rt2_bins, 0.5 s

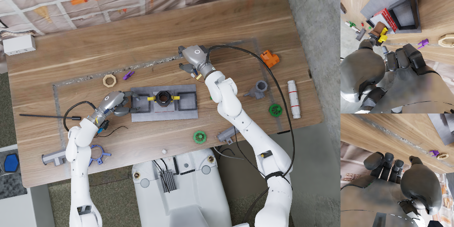R 701 -115 196, 22 27 -94, -96 22 -17, 25, tips -47 -141 238, -46 -176 237, -11 -127 172, 11 -127 167, 23 -134 139. L 561 105 150, -19 -69 -70, 98 -17 -10, 25, tips -71 147 219, -70 181 221, -32 148 127, -13 151 125, 2 166 111. Camera 290 20 1384, 16 -3 -99, -21 -98 0

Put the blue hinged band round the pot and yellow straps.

0 168 100 116 123 126 112 184 128 128 128 128 128 128 128 128 128 128 128 128 128 128 128 106 162 117 178 150 133 182 128 128 128 128 128 128 128 128 128 128 128 128 128 128 128
